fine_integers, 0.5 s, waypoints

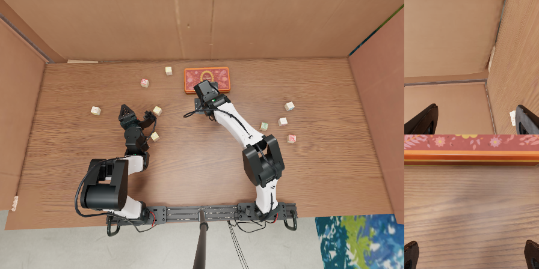R 461 -50 93, 47 0 -88, 1 -100 0, 86. L 423 304 139, 90 41 -12, -12 -4 -99, 59. Camera 65 1 932, 29 -1 -96, -4 -100 0
46059,-5006,9286,-30493,-119,-7548,8595,42278,30382,13892,-14805,9652,-8396,5911

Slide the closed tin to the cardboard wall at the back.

done
